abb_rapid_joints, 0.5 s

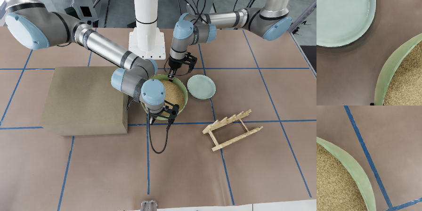R joints 40 -21 52 -84 123 -6, 586 32 100, -11 5 -99, 90 -41 -12, 10. L joints -25 -118 -110 -90 -101 -139, 360 137 101, 11 -5 -99, 90 -41 12, 10. Camera 857 -2 808, -42 7 -91, 5 100 5
T_ROB_R: MoveAbsJ [40.0,-21.2,52.1,-84.2,122.6,-5.6], vmax, fine, tool0;
T_ROB_R: g_MoveTo 9.6;
T_ROB_L: MoveAbsJ [-24.6,-118.3,-110.0,-89.8,-101.3,-139.0], vmax, fine, tool0;
T_ROB_L: g_MoveTo 10.3;

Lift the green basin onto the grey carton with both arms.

T_ROB_R: MoveAbsJ [40.7,-21.0,54.4,-86.2,123.3,-6.0], vmax, fine, tool0;
T_ROB_R: g_MoveTo 0.1;
T_ROB_L: MoveAbsJ [-25.2,-118.8,-112.3,-87.8,-101.4,-138.8], vmax, fine, tool0;
T_ROB_L: g_MoveTo 0.1;
